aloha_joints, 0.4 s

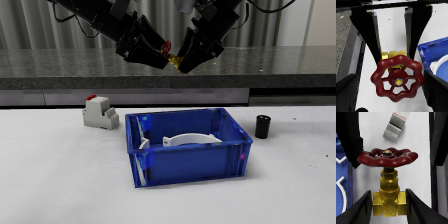R joints 18 131 -122 36 70 -88, 478 -55 156, 16 59 -79, 97 7 25, 32. L joints -16 129 -111 -59 60 106, 476 -8 178, 18 -81 -56, -95 -1 -31, 68. Camera -11 -19 252, 92 -1 -38, -1 -100 -1
[-0.273, 2.259, -1.934, -1.023, 1.050, 1.852, 0.68, 0.314, 2.282, -2.137, 0.620, 1.216, -1.538, 0.32]

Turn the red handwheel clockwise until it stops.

[-0.218, 2.203, -1.914, -0.957, 1.099, 1.520, 0.67, 0.316, 2.276, -2.127, 0.623, 1.172, -1.547, 0.00]
